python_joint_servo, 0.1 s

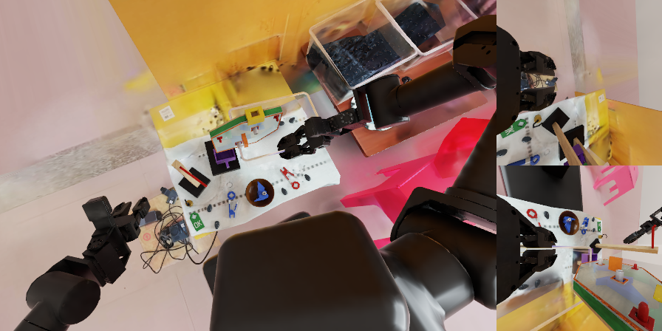R joints 56 -128 2 -111 -56 -27 6, 343 -203 127, 20 68 -71, 98 -19 9, 3. L joints -3 89 -36 -129 89 15 30, 398 308 131, 63 -13 -77, -21 -98 0, 27. Camera 158 26 900, 24 -13 -96, -45 -89 1
right.servo_j([0.971, -2.242, 0.033, -1.942, -0.972, -0.477, 0.099])
right.gripper.move(0.003)
left.servo_j([-0.059, 1.552, -0.628, -2.245, 1.558, 0.258, 0.526])
left.gripper.move(0.027)

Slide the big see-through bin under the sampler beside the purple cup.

right.servo_j([0.957, -2.235, 0.055, -1.967, -0.954, -0.473, 0.084])
right.gripper.move(0.000)
left.gripper.move(0.028)
